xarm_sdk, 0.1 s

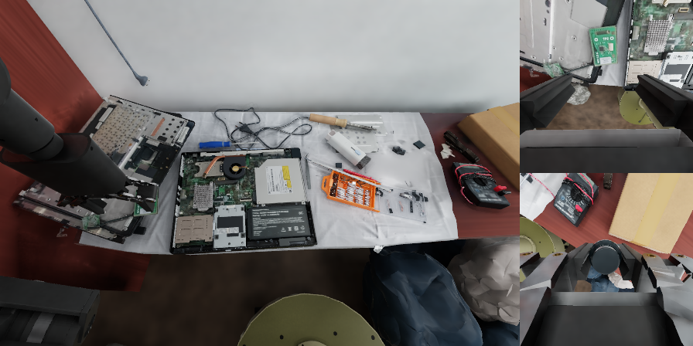R 397 -579 174, 18 12 -98, 54 -84 0, 33. L 404 423 131, -1 1 -100, 1 -100 -1, 78. Camera 240 184 555, 48 -5 -88, -6 -100 2
right.set_servo_cartesian([397.0, -579.4, 173.9, -180.0, -12.5, 32.4])
right.set_gripper_position(360)
left.set_servo_cartesian([404.0, 422.7, 131.0, -179.6, 0.8, 0.4])
left.set_gripper_position(850)

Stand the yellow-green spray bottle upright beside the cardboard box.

right.set_servo_cartesian([397.5, -578.6, 160.0, -179.9, -12.9, 32.5])
right.set_gripper_position(165)
left.set_servo_cartesian([404.2, 422.5, 131.0, -179.7, 0.7, 0.4])
